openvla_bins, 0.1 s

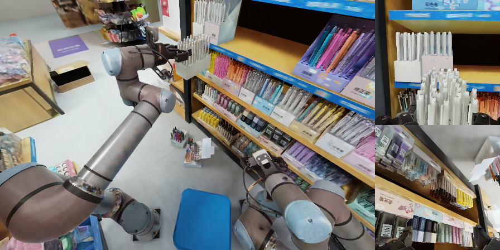R 286 120 605, 6 -33 94, -100 3 7, 88. L -9 -316 607, 74 -40 53, 66 55 -50, 67. Camera 966, -3 -65 -76

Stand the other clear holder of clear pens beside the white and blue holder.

128 128 128 128 128 128 255 133 125 121 128 128 128 79
